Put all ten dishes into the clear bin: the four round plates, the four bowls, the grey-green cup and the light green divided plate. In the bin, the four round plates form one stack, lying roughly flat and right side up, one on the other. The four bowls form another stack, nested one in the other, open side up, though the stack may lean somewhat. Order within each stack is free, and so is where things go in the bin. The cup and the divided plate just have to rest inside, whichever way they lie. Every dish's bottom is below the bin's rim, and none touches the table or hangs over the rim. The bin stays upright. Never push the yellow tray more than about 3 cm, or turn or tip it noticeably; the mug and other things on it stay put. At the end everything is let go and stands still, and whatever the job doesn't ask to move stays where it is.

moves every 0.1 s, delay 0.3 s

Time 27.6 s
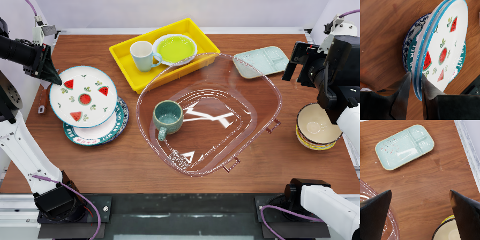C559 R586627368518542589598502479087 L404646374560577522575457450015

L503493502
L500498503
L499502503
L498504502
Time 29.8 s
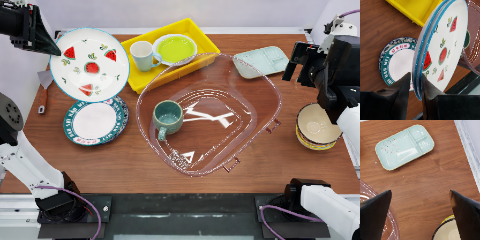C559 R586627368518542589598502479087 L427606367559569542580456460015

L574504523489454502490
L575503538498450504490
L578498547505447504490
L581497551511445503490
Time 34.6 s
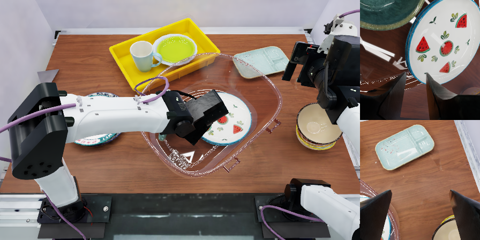C559 R586627368518542589598502479087 L513659338510583555564452560029

L499502499
L500503499
L500503499
L500503499
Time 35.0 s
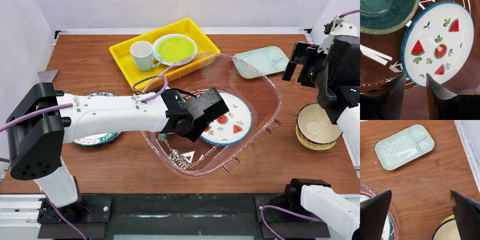C559 R586627368518542589598502479087 L513658339509582557564451560029

L500503499
L500503499
L500503499
L500503499
L489479498499499500500
L478455496
L457435494500497499500
L442423492500496498500
L428429489501495498500
L420441487500496501500
L414462484499494503500
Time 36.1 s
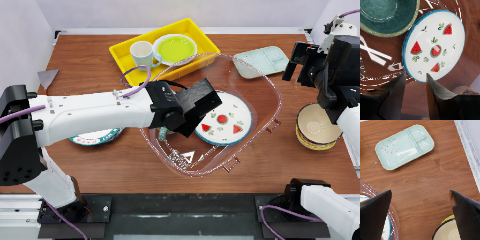C559 R586627368518542589598502479087 L504643338511580559559447561029

L408481482498493504500
L407513479496490505506
L409535479496488505506
L419554480496485504507
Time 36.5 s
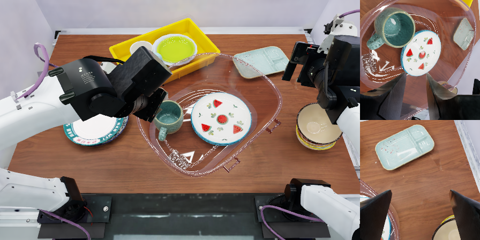C559 R586627368518542589598502479087 L478622337511575566548438562029

L428563483497484503500
L439561486498478505505
L447555491498474507500
L451552494500471503500
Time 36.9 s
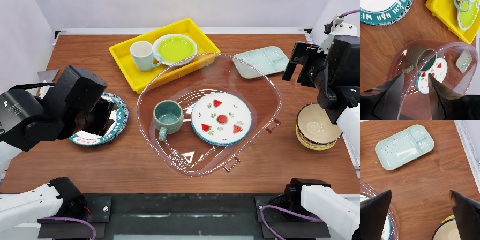C559 R586627368518542589598502479087 L447634331496575566535439571037

L445554496502468499500
L453549497504474496500
L469542501505484496500
L493524504503497497500
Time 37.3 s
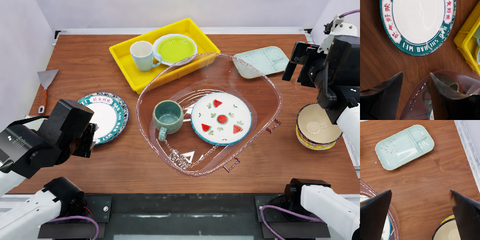C559 R586627368518542589598502479087 L430654326475576560517443580039

L504511506501504498500
L508500507501505498500
L507499505500504499500
L506500503499503499500
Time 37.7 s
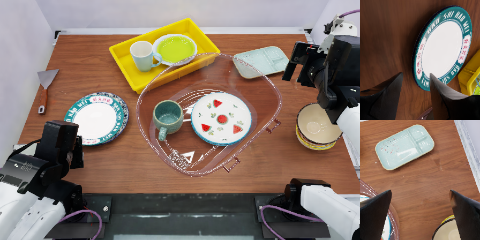C559 R586627368518542589598502479087 L421664325466574558502439579039

L505501502498503499500
L505501502498503499500
L504501501
L502499501
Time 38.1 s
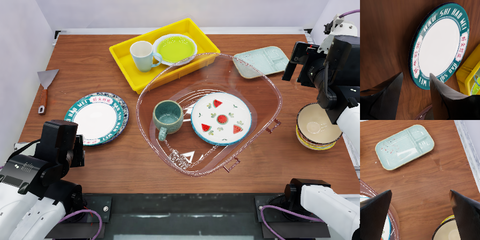C559 R586627368518542589598502479087 L422664326468574560502438578039

hold
hold
L499498500
L499498501
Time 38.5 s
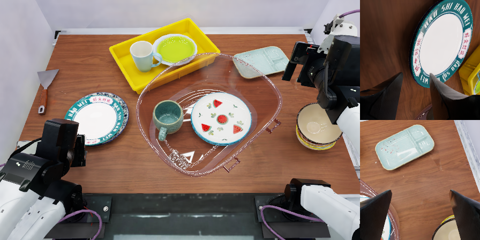C559 R586627368518542589598502479087 L423664326470575559504439579039

L499498501
L500498501
L500498501
L500498501
L500498501
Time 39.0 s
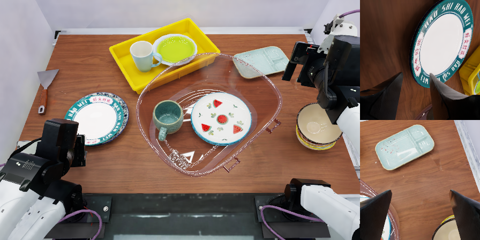C559 R586627368518542589598502479087 L423665326470575559504439580039

L498509507
L495520513
L496528517
L499536517
L504529517500504500500
L504522518502503499500
L503513513504502499500
